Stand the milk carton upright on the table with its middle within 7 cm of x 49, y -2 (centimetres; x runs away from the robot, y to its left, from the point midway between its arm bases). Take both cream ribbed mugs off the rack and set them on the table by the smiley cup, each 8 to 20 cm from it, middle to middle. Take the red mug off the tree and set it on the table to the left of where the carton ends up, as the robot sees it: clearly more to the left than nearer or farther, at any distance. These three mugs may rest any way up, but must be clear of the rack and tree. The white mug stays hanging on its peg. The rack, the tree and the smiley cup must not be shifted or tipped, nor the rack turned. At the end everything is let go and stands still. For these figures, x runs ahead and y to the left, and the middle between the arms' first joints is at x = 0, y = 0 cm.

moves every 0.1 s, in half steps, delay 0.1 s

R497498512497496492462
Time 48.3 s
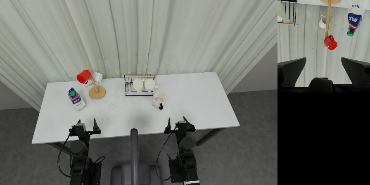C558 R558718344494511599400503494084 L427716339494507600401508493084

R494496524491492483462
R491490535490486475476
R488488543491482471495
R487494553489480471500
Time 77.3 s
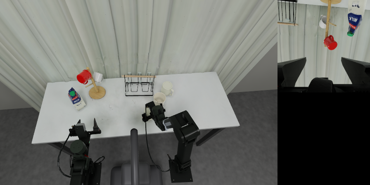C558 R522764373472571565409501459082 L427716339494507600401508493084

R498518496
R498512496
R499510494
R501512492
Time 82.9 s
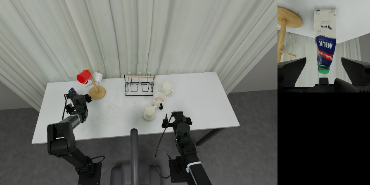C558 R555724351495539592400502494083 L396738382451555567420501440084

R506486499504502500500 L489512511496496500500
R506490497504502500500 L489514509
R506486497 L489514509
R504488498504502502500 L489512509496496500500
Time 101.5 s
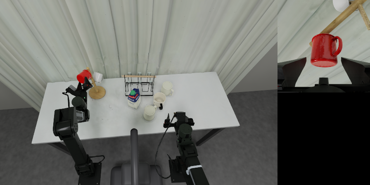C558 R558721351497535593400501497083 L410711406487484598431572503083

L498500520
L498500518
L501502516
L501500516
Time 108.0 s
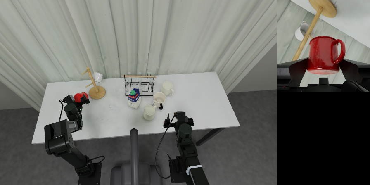C558 R558721351497535593400501497083 L403734385487532594415545473068

L505562509472506520490
L504550504477504514490
L506550505477506514490
L507556513472510518490
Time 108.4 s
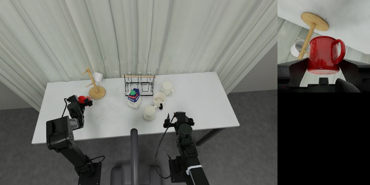C558 R558721351497535593400501497083 L404745386487547588410532470067

L513572511464514521490
L513572507462514521490
L512566503464514521490
L510560501464516521490
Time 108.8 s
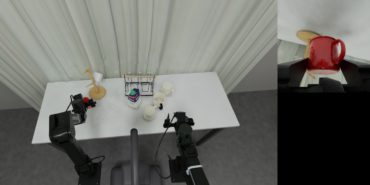C558 R558721351497535593400501497083 L407756388489562577405516473068

L506556499470514517490
L504548496477510512490
L500540496483506509490
L500524500489504507490
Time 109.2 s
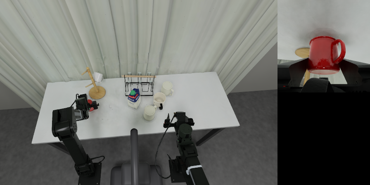C558 R558721351497535593400501497083 L409766388489573567402504479068

L498520500493502505490
L498520500
L498520502
L498516504
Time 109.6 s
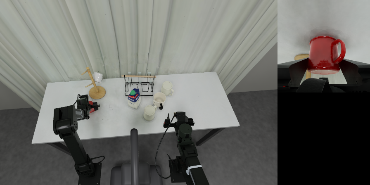C558 R558721351497535593400501497083 L409770388488576564402501481068

L498516502
L498516502
L498512502
L498510498
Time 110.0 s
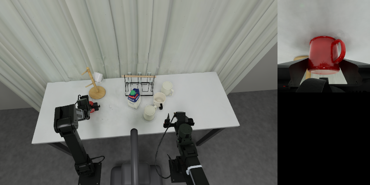C558 R558721351497535593400501497083 L409772388488575565402501481068

L498512496
L498512496
L499512494
L499512494
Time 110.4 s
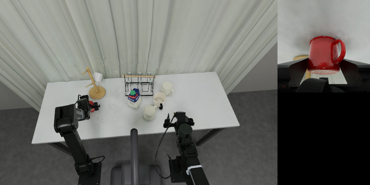C558 R558721351497535593400501497083 L409772389488574566402501481068

L501510492
L501510492
L501510492
L499510492
L499510492496500500517
L501510492496500500517
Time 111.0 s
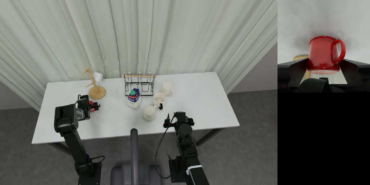C558 R558721351497535593400501497083 L408772389488574566402501481068

L501508494496500500514
L500492504
L499490508
L499490508
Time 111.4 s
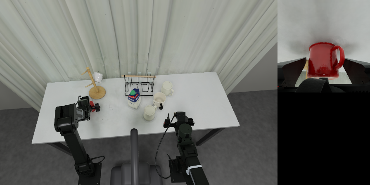C558 R558721351497535593400501497083 L409774387488577563402500481083

L499492506
L499494506
L500496504
L503482488
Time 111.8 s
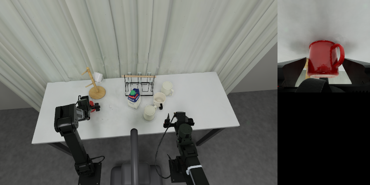C558 R558721351497535593400501497083 L408774388488576564402500481083

L506466472
L510454461
L510454455
L510442455
